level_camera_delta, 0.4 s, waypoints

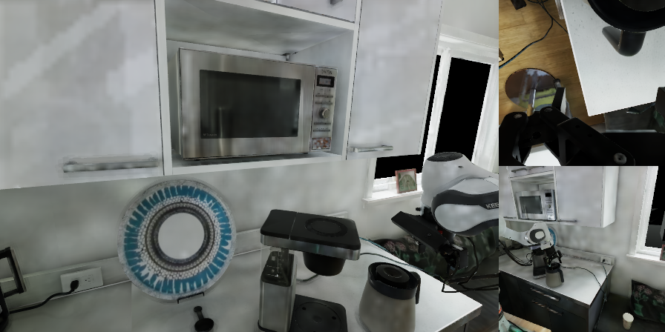R 557 424 653, 23 96 17, -24 -12 96, 87. Camera 650, 0 21 98, 100 -2 0

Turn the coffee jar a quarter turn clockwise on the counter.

R499502502500499501501
